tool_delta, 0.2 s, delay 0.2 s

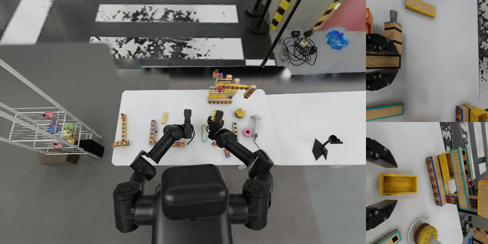R 240 1274 528, 22 71 67, 95 1 -31, 69. L 20 1265 467, 1 89 46, 100 1 -2, 31. Camera 1337, -1 93 37, 100 1 0

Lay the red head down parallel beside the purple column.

R500500500500500500501 L493503508500500500469
